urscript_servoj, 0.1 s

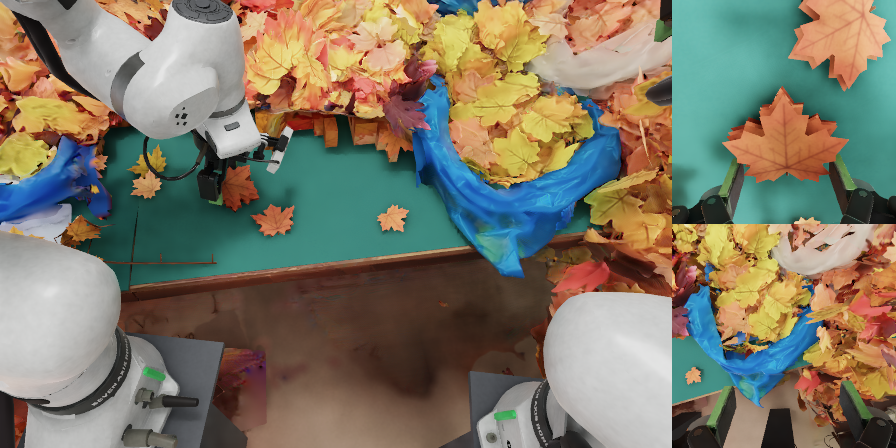R joints -4 -64 -6 -161 -3 126 -6, 347 -358 401, 49 -1 -87, 2 -100 2, 86. L joints -6 5 -7 -160 21 161 65, 354 225 32, -1 11 -99, -100 8 2, 72. Camera -119 -9 703, 52 3 -85, 11 -99 3
servoj([-0.0636, -1.1101, -0.1120, -2.8052, -0.0514, 2.2000, -0.1036]) # right
rq_move(0) # right
servoj([-0.1046, 0.0847, -0.1140, -2.7875, 0.3600, 2.8176, 1.1312]) # left
rq_move(40) # left

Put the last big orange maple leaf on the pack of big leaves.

servoj([-0.1064, 0.1131, -0.1037, -2.7793, 0.3876, 2.8317, 1.0962]) # left
rq_move(87) # left
